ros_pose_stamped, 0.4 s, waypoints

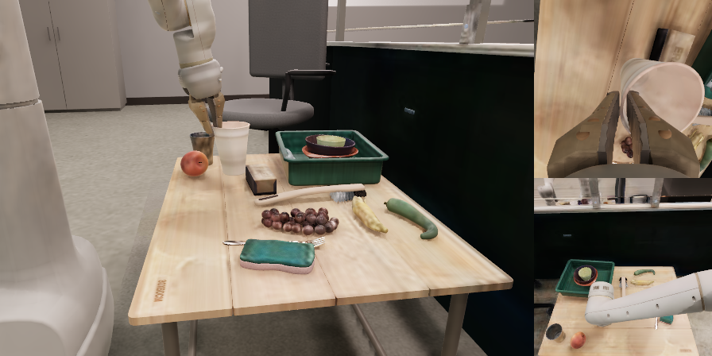R 425 46 158, 21 5 -98, 96 21 21, 5. Camera 350 -874 361, 20 92 -33, 98 -22 0
pose: {position: {x: 0.4254, y: 0.0461, z: 0.1580}, orientation: {x: 0.624, y: 0.774, z: 0.083, w: 0.066}}
gripper: {position: 0.0054}

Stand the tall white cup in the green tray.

pose: {position: {x: 0.5250, y: 0.1422, z: 0.1999}, orientation: {x: 0.590, y: 0.800, z: 0.084, w: 0.063}}
gripper: {position: 0.0031}
